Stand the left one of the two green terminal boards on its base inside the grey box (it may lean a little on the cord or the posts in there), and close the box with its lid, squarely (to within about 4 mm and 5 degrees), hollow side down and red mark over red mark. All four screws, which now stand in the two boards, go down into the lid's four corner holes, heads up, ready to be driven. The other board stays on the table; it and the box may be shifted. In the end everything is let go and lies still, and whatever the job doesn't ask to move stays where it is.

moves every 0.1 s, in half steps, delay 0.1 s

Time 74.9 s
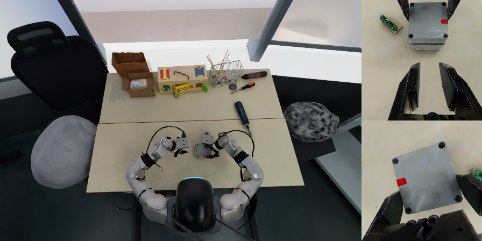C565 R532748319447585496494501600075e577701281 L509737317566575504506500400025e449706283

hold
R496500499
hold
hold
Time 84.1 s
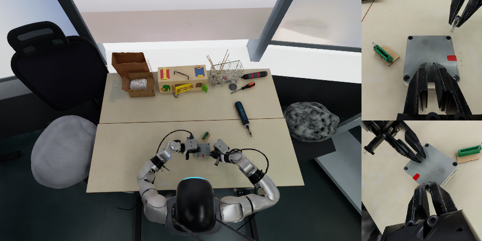C565 R537738312438571533549501587006e589700261 L526744318585553505507499400009e458718282

R502504497e498510499 L502504494
R504504498 L502504494
R506504499 L501504496
R506502499 L501504496
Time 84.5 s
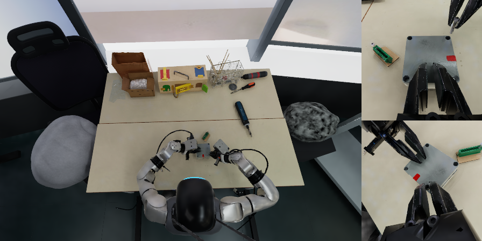C565 R537738312438571534549502587006e589701261 L527744318585553505506499400009e458718282

L500504497
hold
hold
hold
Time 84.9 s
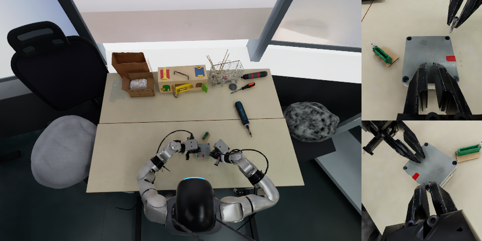C565 R538738312438571534550501587006e589701261 L527744318585553505506500400009e458718282

hold
R500506500
R502510501
R502514501
R500516500
